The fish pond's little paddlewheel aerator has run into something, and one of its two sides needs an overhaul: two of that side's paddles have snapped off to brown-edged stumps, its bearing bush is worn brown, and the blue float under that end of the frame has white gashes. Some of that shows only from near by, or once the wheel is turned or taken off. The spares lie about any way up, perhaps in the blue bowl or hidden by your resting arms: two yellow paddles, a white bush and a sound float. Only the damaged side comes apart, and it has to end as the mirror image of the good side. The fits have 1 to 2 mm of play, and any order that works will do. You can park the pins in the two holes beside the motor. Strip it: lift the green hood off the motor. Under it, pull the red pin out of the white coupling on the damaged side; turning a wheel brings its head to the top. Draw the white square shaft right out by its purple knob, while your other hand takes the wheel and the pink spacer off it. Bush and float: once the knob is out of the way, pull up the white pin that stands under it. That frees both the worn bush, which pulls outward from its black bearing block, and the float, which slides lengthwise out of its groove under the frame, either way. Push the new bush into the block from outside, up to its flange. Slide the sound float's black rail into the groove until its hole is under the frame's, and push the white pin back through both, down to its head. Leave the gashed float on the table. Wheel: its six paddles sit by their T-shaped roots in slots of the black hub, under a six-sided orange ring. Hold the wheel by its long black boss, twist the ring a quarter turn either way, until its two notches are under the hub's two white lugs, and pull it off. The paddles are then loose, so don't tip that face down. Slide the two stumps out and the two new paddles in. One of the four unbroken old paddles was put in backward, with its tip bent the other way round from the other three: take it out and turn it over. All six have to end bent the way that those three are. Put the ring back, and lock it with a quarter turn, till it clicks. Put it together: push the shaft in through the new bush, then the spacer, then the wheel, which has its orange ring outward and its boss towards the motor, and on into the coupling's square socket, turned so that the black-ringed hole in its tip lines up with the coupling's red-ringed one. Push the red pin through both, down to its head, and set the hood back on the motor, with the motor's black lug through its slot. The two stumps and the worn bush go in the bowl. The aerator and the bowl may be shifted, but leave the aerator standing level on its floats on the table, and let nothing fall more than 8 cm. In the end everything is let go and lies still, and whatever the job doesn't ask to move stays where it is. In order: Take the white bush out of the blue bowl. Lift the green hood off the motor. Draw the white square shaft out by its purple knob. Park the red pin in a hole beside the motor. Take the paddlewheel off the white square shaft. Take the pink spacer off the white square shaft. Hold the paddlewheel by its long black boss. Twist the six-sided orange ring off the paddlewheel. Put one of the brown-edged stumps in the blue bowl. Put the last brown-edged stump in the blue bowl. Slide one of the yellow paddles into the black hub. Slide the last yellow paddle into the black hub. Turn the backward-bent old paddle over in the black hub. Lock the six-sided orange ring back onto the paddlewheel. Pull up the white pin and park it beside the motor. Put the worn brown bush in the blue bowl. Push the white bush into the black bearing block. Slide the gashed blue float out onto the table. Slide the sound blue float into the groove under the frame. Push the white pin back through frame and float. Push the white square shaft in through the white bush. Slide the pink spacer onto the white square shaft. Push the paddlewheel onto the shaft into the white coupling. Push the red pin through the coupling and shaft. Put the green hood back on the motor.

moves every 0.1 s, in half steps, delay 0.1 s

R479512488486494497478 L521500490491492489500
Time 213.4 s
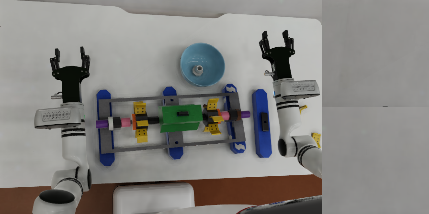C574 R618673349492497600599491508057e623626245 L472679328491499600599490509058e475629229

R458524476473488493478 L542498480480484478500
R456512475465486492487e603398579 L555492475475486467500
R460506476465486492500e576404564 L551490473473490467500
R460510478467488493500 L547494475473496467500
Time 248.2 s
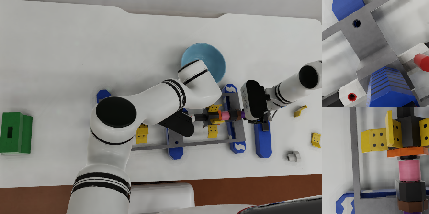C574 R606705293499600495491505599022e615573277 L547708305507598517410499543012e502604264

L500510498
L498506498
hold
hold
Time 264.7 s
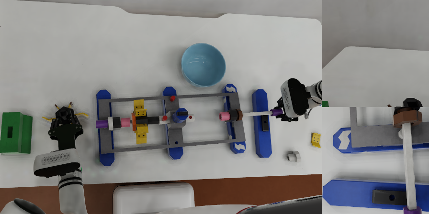C574 R634705295499600495491505599022e635576271 L466707291481539590598501520022e464626226

hold
hold
hold
hold
hold
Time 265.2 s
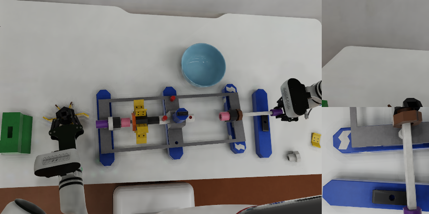C574 R634705295499600495491505599022e635576271 L467707291481540590598500520022e464626226

L500500500500500500515
L500500500500500500515
L500500500500500500513
hold
hold
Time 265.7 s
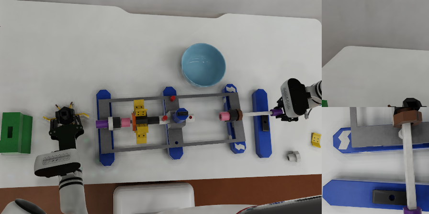C574 R634705295499600495491505599022e635576271 L467707291481540590598500520035e464626226

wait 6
L505488474
L511476447
L508480444
L521468448497498488500
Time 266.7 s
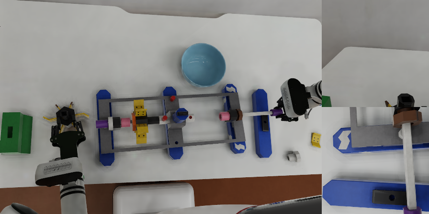C574 R634705295499600495491505599022e635576271 L469704285482539590598500520036e463625224

L538454444492498477500
L547448449489496469500
L548448459488494465500
L555454469485494466505
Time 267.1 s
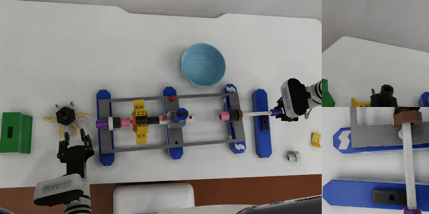C574 R634705295499600495491505599022e635576271 L477696274488547587596484522036e457622224

L555460475485494468505
L537474488490496479500
L539478494488496479500
L555476494483496472500
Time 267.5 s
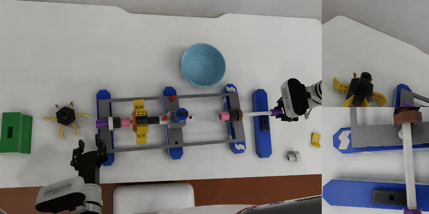C574 R634705295499600495491505599022e635576271 L488688269496558581590466529040e453617227

L541484496488498481500
L538488498492500479500
L553486497493502469500
L564482503496504463500
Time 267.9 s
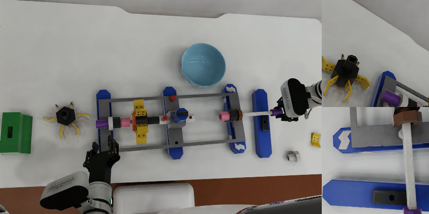C574 R634705295499600495491505599022e635576271 L497686268505564577583454533040e452615230

L560484502496506463500
L556488502494508463500e479470512
L552490503492508465500e478464516
L544490506489510467500
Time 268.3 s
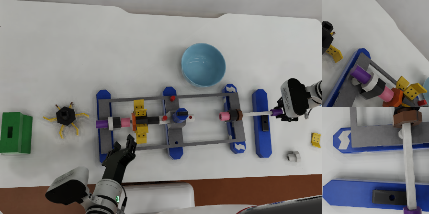C574 R634705295499600495491505599022e635576271 L510683268526563573568434533040e449610233

L542490506485512468500
L533494507481514474500
L531494507478516476500
L527492509474516481500
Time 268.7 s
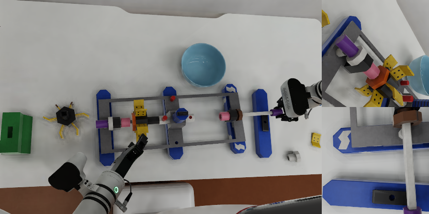C574 R634705295499600495491505599022e635576271 L519682268546564562553425539040e446599241

L523494508471516487500
L523492508469514493500
L521494506466512499500
L527492509465508505500
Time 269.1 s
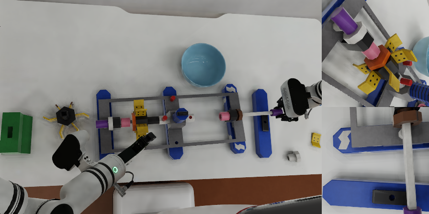C574 R634705295499600495491505599022e635576271 L524682268557571541549431552040e448582252

L529492507465506508500
L542488506469500511500
L545490509470494515500
L566488505475488509500
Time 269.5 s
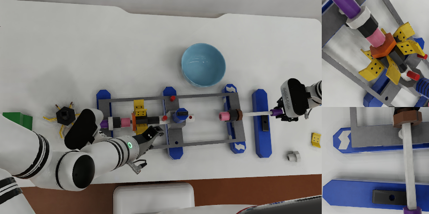C574 R634705295499600495491505599022e635576271 L530681269552583522552450569040e461568263

L576486506483482506500
L564490503489486505500
L564492501492486497500
L570492507491480491500
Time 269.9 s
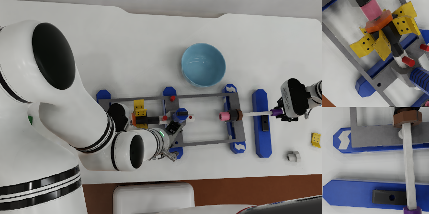C574 R634705295499600495491505599022e635576271 L543679271546587517544461581040e482561271

L568494507493480491500
L567496511489482491500
L571498511483484486500
L561498514485486488500
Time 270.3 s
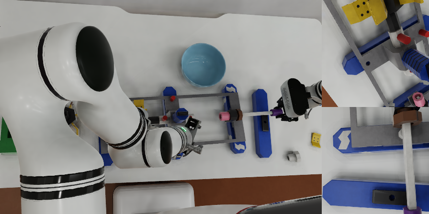C574 R634705295499600495491505599022e635576271 L557678273550585517529465589040e490563272

L557506516483484488500
L566508519481482486500
L552508517485486488500
L546516523485484492500
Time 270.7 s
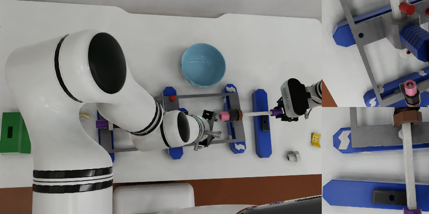C574 R634705295499600495491505599022e635576271 L569679277555582514515474595040e493567273

L547524531481480494500
L549522533485484492500
L529512515492494495500
L519512512492492499500
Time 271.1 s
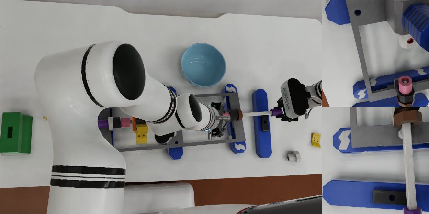C574 R634705295499600495491505599022e635576271 L577683283557581512503483599040e498572273

L519514514490490499500
L522514518494492499500
L517514514494494499500
L515510510496496500500
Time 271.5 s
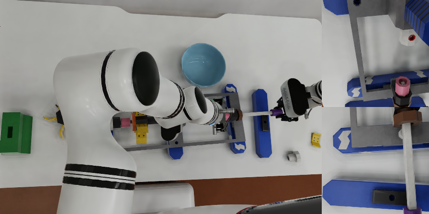C574 R634705295499600495491505599022e635576271 L580686286557581511496489599040e502574272

L511506509496496500500
L512506505496496500500
L511506507496496500500
L512506505496496500500
